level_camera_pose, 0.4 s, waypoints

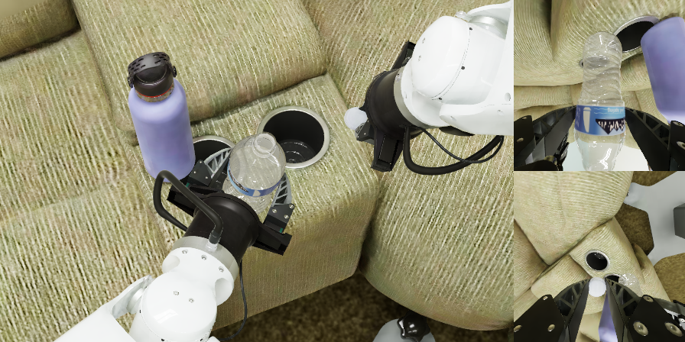R 125 830 439, -28 92 28, -28 20 -94, 26. L -1 862 388, 32 38 87, -91 -14 40, 67. Camera 1014, 0 91 41, 100 0 0
R531707360472592528472520406026 L500716347532538587409486540067

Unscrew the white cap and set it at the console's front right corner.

R531737361472590534426502433000 L500717355537539585408501540026
